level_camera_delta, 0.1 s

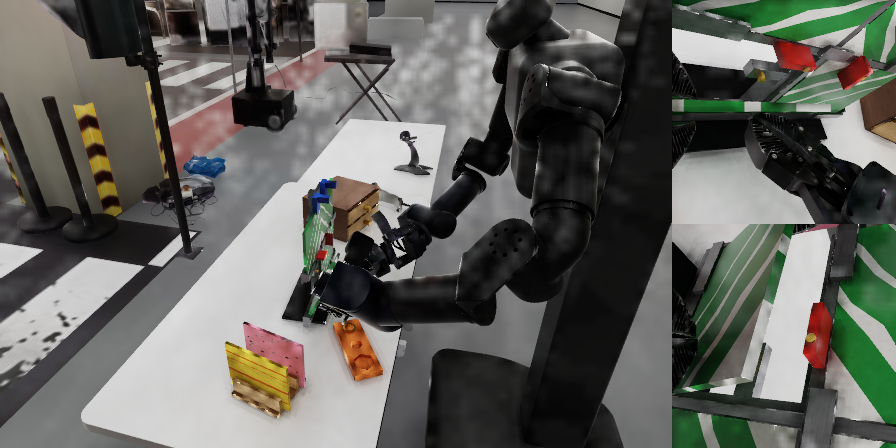R -10 733 971, -89 35 -29, -31 0 95, 0. L -27 683 866, -16 63 76, 88 44 -17, 15. Camera 797, 0 50 87, 100 0 0

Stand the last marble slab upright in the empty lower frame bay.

R500500500 L509480475500500500508
